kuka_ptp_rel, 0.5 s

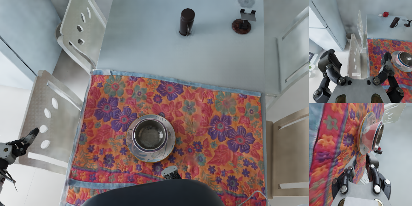R joints -74 -39 6 -127 -139 0 68, 266 -95 78, 83 21 -51, 50 13 86, 28. L joints 84 -85 -122 -126 51 -32 -63, 456 343 312, 92 -26 -29, -26 -97 4, 120. Camera 171 -23 1016, 37 -7 -93, -19 -98 0

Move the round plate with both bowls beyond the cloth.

R: PTP_REL {A1 4.20, A2 -7.26, A3 3.88, A4 13.46, A5 5.08, A6 0.98, A7 -7.61}
R: GRIP(28.3)
